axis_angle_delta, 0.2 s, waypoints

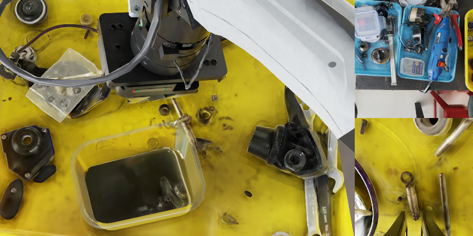R 362 10 17, -7 26 -96, 22 -94 -27, 16. L 276 351 304, 46 -2 -89, -2 -100 1, 98. Camera 55 -42 764, 35 2 -94, 4 -100 -1

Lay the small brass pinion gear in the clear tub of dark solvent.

right position: -0.1 -0.1 -0.6; rotation: -0.03 1.00 -0.08 0.6; gripper: 1.7
left position: 0.0 0.0 0.0
